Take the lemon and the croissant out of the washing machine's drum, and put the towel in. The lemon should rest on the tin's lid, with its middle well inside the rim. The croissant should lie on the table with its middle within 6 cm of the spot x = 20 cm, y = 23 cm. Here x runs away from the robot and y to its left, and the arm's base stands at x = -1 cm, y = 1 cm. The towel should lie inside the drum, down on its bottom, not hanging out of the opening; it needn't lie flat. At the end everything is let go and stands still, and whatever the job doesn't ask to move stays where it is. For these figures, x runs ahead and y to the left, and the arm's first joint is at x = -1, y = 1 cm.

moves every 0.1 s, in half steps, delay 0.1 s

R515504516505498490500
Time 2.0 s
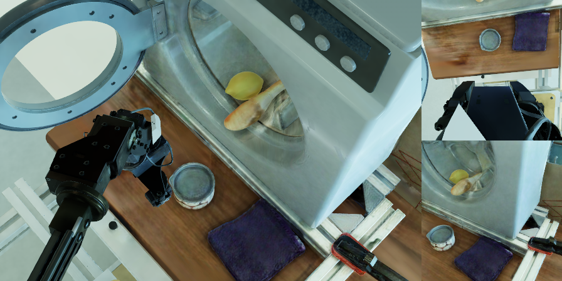C565 R480674321509599514441494581051

R528508531510498483500
R538512543510498478500
R543516548512498476500
R528512531508498483500
R528512533508498483500
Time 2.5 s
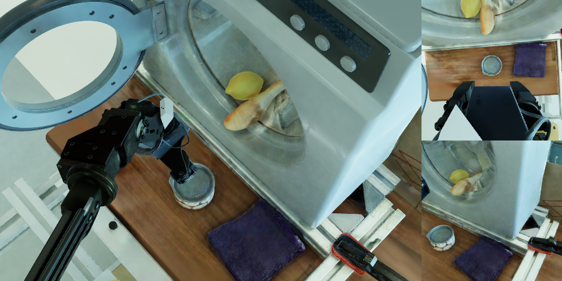C565 R488676329524594524438496578051

R542512546514500475500
R530514531508500483500
R527518530507500488500
R533518536510502485500
R532522532509502487500
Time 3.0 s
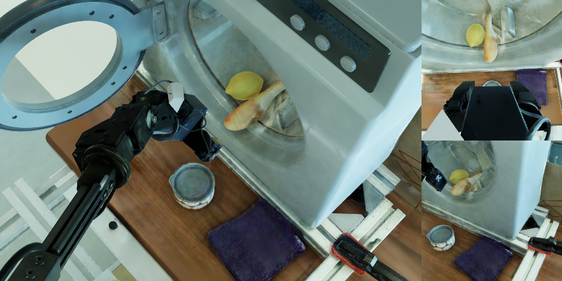C565 R498680339541585534436500577051

R526516526507500490500
R512508513
R509510508
R512512511
R512514511
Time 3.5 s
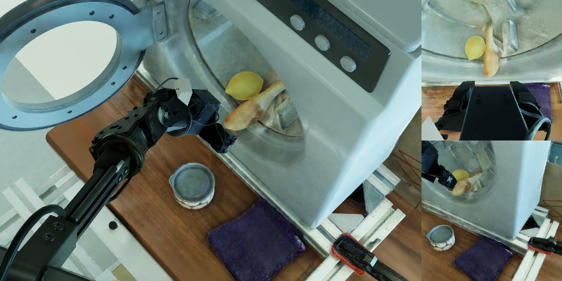C565 R502684344545581538435501576051

R509510510501502498500
R509508508
R507508508
R509508508
R507508508
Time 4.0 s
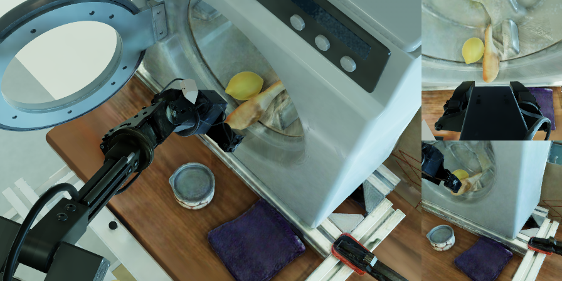C565 R504686345546580537435502576051

R506504507
R501500504
R501496502
R501496502
R499496504
R499496504
R501496502
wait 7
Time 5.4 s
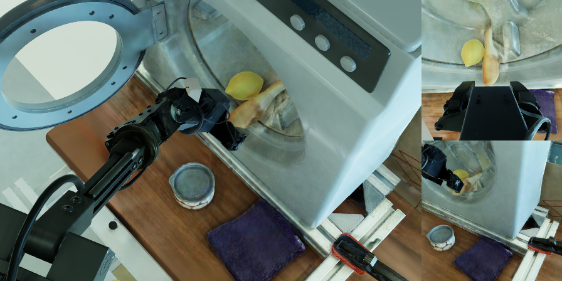C565 R506687347546580538435502576051

hold
hold
R507516510
R512528519
R511526516
R511522509
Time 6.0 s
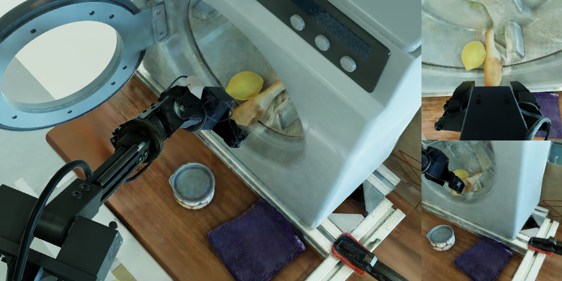C565 R507690349546580538436501577051

R513520511
R513520509
R510516505
R510512505
R509512504
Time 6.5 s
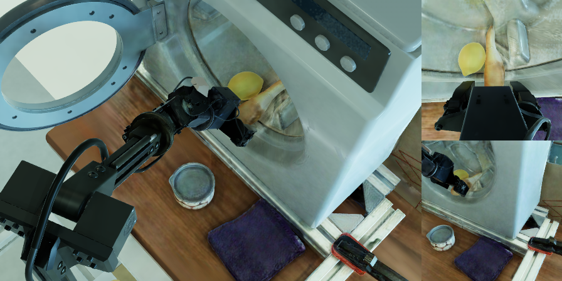C565 R509694351546580538436501577051

R509514504
R510514505
R507512504
R502506501502500499460
R502502499500500500460
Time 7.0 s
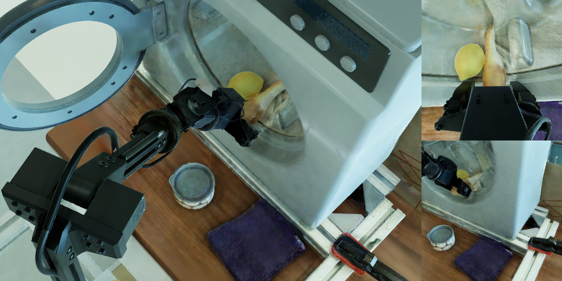C565 R511697352547580538436501577044

R502502499499498498463
R501502498500500500469
R499502498498500501469
R499504498498500501469
hold
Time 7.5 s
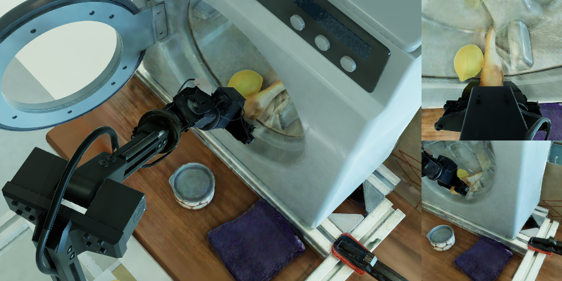C565 R511697353547579538436501577032

hold
R501502498
R501502498
R495476489
R488450479
R467448472507502494490
R450456471511502487490
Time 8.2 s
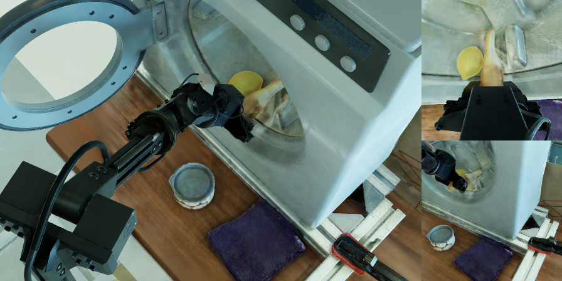C565 R510692350548580537437501578032

R450464477508496485490
R438486479506494486490
R430500474510496483490
R421504473509494481490
R443502483504494486490
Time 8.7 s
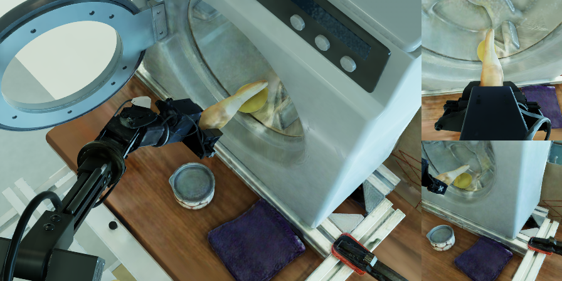C565 R497686344559569543440502580031

R442514486502490491490
R439524482502492493490
R427530479500488494490
R446524486498488494490
R454534491494484500490
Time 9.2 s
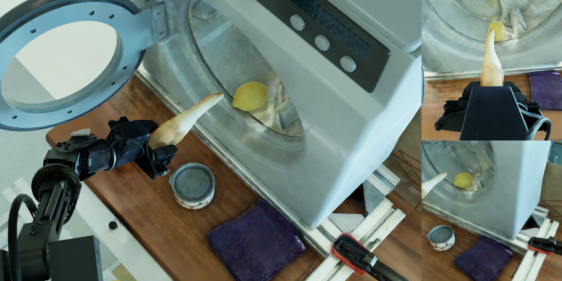C565 R483690340561563548438501578031

R451548489493486504490
R444556487489482505490
R459540489490484503490
R463544496490484507490
R459556503488482510490
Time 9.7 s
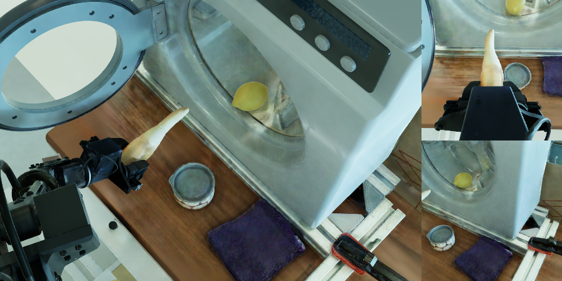C565 R472700338554568550431501572031

R456564505486480508490
R470542503491486505490
R478536511493488504490
R481538520493488506490
R485538519492490507490
